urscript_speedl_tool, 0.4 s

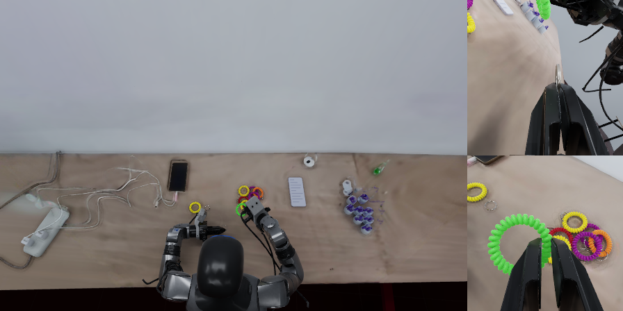R 76 1083 416, -49 55 67, 78 -6 63, 7. L -21 1121 332, 100 3 5, 6 -79 -61, 1. Camera 1211, 2 85 52, 100 -2 0

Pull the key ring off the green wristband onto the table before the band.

speedl(in_tool([-0.051, -0.008, -0.001, 0.19, -0.14, -0.10]), a=5) # right
rq_move(255) # right
speedl(in_tool([-0.029, 0.003, 0.047, 0.15, -0.40, 0.89]), a=5) # left
rq_move(255) # left
